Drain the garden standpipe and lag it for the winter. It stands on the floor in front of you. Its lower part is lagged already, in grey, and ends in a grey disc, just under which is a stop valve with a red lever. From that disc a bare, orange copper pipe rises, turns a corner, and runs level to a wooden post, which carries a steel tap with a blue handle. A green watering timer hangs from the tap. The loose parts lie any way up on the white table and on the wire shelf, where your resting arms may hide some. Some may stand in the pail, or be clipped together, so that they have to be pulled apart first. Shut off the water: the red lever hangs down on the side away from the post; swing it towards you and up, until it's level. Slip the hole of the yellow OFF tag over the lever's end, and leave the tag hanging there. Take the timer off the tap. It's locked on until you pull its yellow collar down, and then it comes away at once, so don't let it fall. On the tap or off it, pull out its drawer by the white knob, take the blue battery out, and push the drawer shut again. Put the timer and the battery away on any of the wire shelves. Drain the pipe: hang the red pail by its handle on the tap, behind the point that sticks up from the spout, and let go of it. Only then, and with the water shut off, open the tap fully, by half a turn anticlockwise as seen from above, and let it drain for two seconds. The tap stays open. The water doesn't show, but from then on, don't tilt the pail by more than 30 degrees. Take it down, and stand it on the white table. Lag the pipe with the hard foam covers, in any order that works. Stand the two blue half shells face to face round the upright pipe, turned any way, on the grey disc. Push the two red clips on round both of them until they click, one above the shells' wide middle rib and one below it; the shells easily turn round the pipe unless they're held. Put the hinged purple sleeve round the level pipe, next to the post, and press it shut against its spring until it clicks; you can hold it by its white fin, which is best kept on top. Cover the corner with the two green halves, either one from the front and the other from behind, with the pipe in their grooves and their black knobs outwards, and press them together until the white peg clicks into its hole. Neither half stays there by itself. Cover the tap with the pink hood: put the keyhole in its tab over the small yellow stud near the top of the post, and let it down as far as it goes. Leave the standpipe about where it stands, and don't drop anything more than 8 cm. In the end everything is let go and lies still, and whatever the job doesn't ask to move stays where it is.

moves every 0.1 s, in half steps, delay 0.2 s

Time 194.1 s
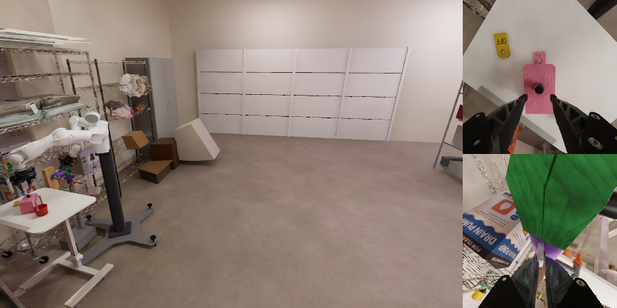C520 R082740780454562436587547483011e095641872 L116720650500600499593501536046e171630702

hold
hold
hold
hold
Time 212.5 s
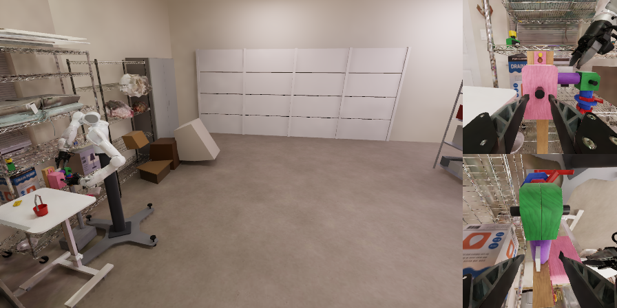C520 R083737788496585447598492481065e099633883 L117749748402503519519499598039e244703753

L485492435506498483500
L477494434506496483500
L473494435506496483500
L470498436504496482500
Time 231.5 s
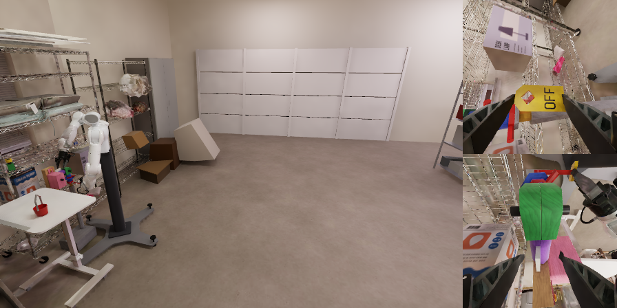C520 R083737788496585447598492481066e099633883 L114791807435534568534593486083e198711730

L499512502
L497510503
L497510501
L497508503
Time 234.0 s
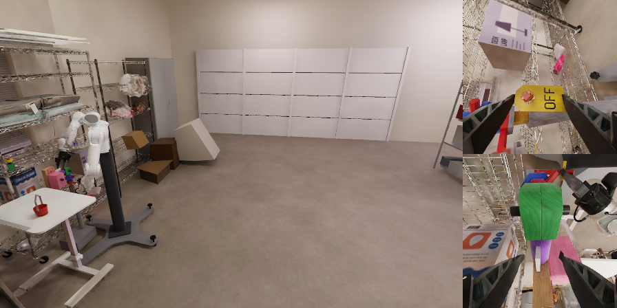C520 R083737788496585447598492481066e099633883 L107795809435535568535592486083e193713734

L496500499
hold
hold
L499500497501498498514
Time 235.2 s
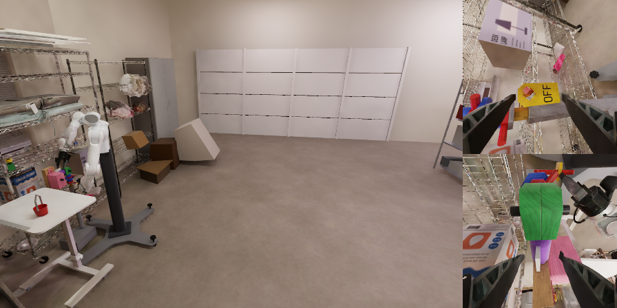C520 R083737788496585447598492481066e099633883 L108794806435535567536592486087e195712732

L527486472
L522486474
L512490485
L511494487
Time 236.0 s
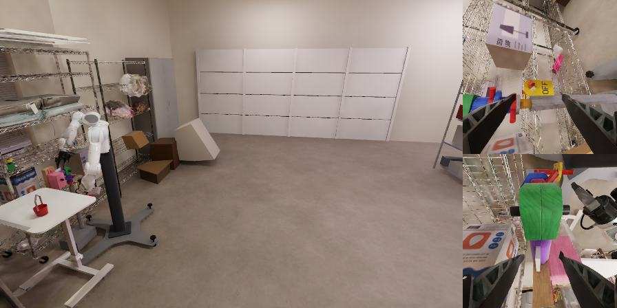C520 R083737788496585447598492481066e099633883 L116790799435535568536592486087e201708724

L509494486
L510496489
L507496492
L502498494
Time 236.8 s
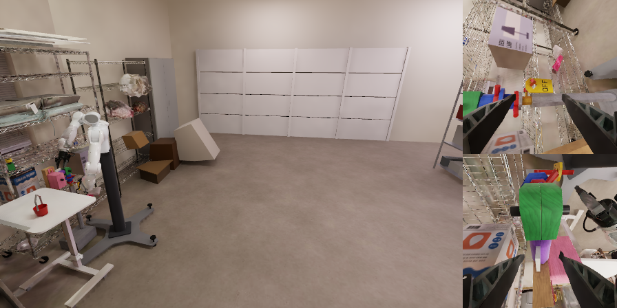C520 R083737788496585447598492481066e099633883 L118788796435535567536592486087e203706722

hold
hold
hold
hold
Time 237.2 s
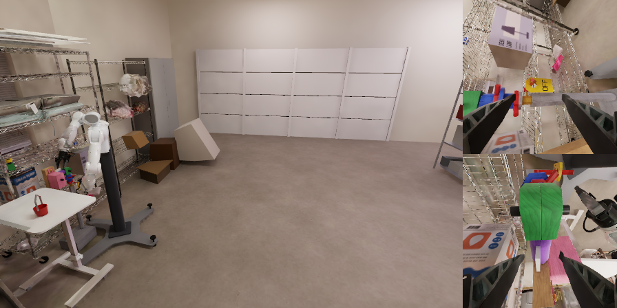C520 R083737788496585447598492481066e099633883 L118788796435535567536592486087e203706722

hold
hold
hold
hold
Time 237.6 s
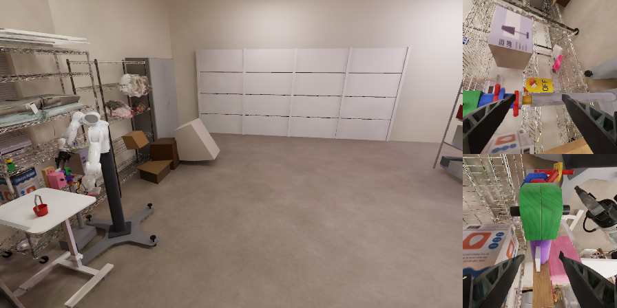C520 R083737788496585447598492481066e099633883 L118788796435535567536592486087e203706722

hold
hold
hold
hold
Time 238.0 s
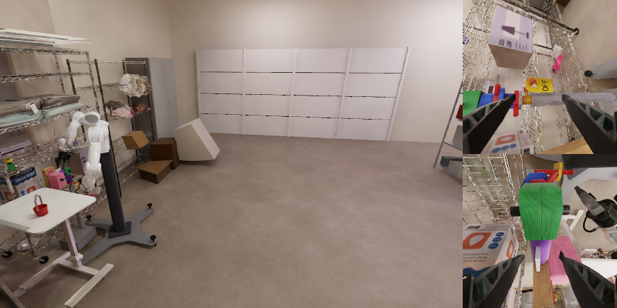C520 R083737788496585447598492481066e099633883 L118788796435535567536592486087e203706722

done
